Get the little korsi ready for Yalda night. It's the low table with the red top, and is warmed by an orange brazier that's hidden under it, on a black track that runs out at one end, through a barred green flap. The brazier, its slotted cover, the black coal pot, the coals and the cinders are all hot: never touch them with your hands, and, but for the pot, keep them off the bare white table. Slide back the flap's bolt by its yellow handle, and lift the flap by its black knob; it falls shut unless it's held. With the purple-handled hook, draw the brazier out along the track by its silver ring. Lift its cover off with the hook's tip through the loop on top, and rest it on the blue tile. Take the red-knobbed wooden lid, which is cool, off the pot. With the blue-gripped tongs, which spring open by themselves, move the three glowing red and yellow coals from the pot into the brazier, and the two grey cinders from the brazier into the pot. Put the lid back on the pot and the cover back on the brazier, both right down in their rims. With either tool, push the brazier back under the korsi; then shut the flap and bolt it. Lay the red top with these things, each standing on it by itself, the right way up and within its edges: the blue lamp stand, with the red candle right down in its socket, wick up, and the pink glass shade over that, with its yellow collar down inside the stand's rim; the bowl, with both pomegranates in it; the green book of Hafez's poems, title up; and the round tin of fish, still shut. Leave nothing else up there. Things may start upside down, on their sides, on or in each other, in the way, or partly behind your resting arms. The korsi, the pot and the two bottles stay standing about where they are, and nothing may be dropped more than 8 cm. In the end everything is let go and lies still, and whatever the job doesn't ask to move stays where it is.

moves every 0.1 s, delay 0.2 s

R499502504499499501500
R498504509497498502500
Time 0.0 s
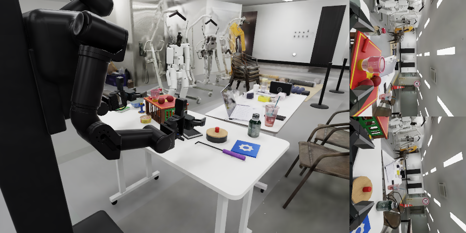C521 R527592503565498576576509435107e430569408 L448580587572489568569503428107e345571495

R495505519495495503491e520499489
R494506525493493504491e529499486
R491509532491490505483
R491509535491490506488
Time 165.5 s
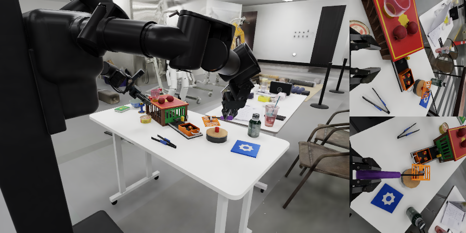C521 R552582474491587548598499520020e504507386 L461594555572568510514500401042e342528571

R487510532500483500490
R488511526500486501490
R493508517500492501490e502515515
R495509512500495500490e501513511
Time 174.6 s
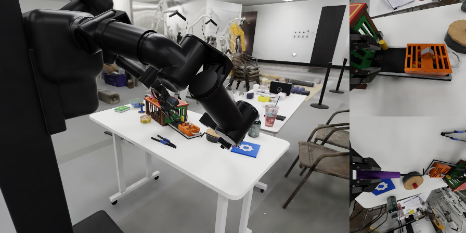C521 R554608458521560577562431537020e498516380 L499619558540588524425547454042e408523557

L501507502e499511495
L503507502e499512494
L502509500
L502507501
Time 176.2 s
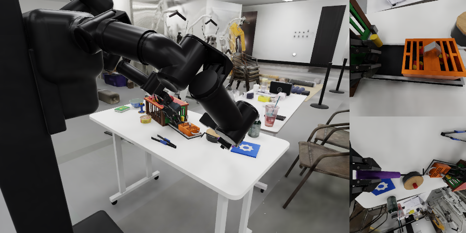C521 R554608458521560577562431537020e498516380 L501626560540589524424546454024e409530551

L500500501500499500494
L500500501500499500494
L500500501500500500504
hold
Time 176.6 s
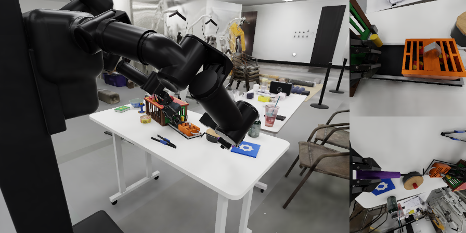C521 R554608458521560577562431537020e498516380 L501626560540589524424546454024e409530551

hold
L501498498
L502497496
L505492491
L508487487
L511480484
L511476484
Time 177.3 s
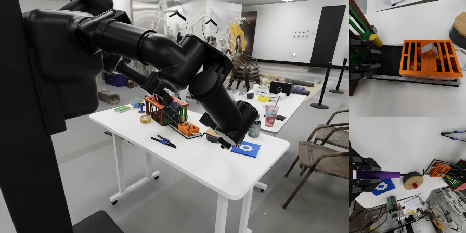C521 R554608458521560577562431537020e498516380 L503623556539589524424546454024e410529551

L509473488e502495501
L507472491e500495503
L504472495
L503471498
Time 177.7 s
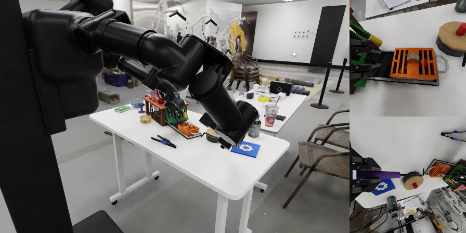C521 R554608458521560577562431537020e498516380 L505615551539589524424546454024e412526551

L501473502
L500475504
L500482504
L500488504
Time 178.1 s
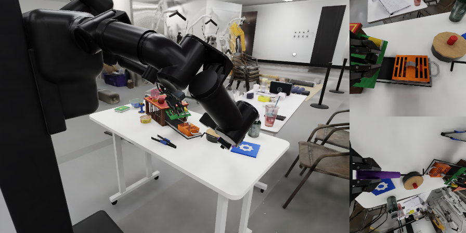C521 R554608458521560577562431537020e498516380 L506605551539589523424546454024e411522554

L500494502
L500496502e498503500
L501498501e498504500
hold
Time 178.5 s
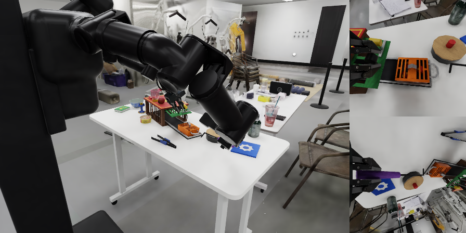C521 R554608458521560577562431537020e498516380 L505602551539589524424546454024e411520555

hold
L501499501
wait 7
R498500502
R496501504
R492501507
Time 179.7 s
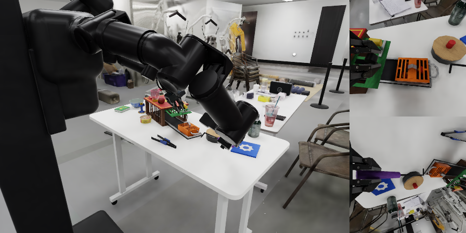C521 R554608458521560577562431537020e498515380 L505602551539589524424546454024e410521555

R489502509500501500490
R487502512
R488502513
R491501513
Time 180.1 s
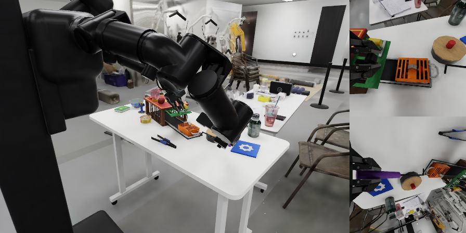C521 R550609462522560577562431536020e498515380 L505602551539589524424546454024e410521555

R494501513501499501490
R494501515501498501490
R495501516501498501490
R495502520502497500490
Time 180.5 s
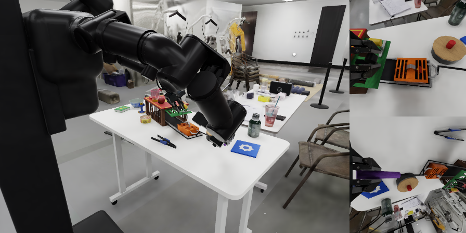C521 R547610466521560577563431537020e498517381 L505602551539589524424546454024e410521555

R494503522503496500490 Le498506499
R493505526503496501490 Le498506499
R493507530503495502490 L499501499
R492507535504494502490 L499501499
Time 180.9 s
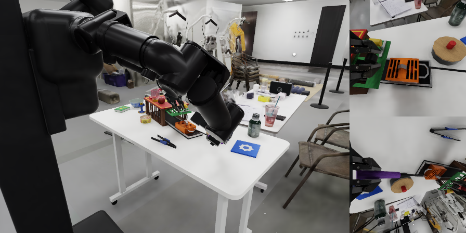C521 R545612474517558580561431538020e499522385 L506602552540588524425547454025e410522555

R494507537505494502490 L499501499
R497503525503496501490 L499501499
R496502525503497501490 L499501499
R494503530503496501490
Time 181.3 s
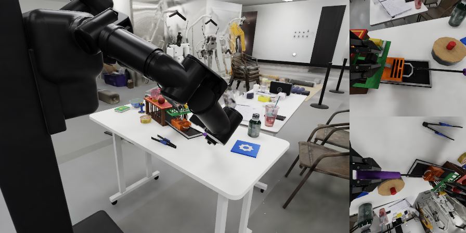C521 R542615487509554584560430539020e499530394 L506602552540589524425547454024e410522555

R493502525502497501490
R491499525
R488500528
R486498524502498501490e497509506
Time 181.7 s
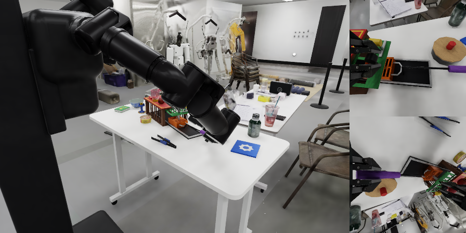C521 R541617495507553584560430539020e499534399 L506602552540589524425547454024e410522555

R485497524e496509506
R486500527 Le498506499
R485499523 Le498506499
R484497524
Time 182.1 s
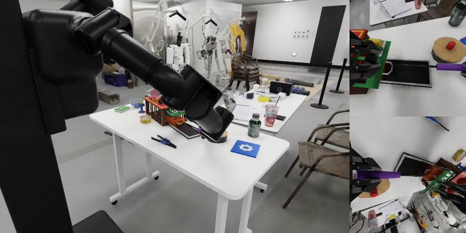C521 R535617506506552585560430539020e499537402 L506602552540589524424546454024e410523555

R486499527
R485497524
R484497524
R486499525
